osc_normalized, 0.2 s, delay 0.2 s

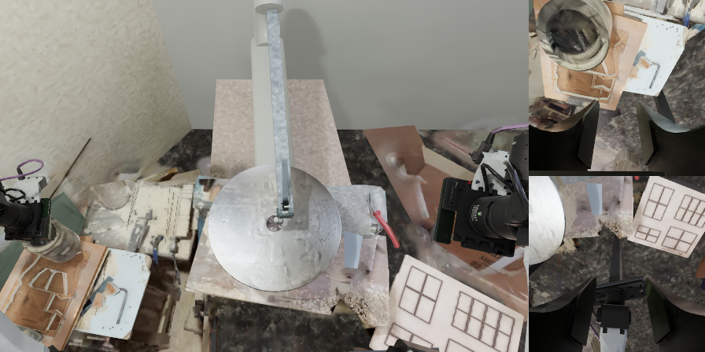R 210 -381 615, 35 -9 -93, -26 -97 0, 58. L 343 519 295, 20 1 -98, 1 -100 -1, 45. Camera 51 -49 1184, 45 -2 -89, -4 -100 1

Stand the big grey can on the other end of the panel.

done
